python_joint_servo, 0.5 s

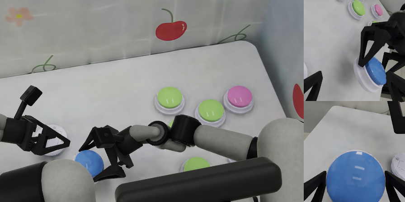R joints -16 34 -54 -110 3 7 -46, 317 136 121, -15 89 -44, 97 21 9, 80. L joints -40 70 -56 -96 59 27 -61, 382 198 156, -4 -83 -56, -68 -38 62, 90. Camera -176 86 1109, 54 -11 -83, -21 -98 0
right.servo_j([-0.275, 0.592, -0.951, -1.915, 0.055, 0.116, -0.803])
right.gripper.move(0.080)
left.servo_j([-0.702, 1.218, -0.973, -1.674, 1.024, 0.463, -1.065])
left.gripper.move(0.090)

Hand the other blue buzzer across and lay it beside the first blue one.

right.servo_j([-0.170, 0.574, -0.723, -1.763, 0.319, -0.273, -0.997])
right.gripper.move(0.040)
left.servo_j([-0.565, 1.271, -0.966, -1.680, 1.248, 0.273, -1.258])
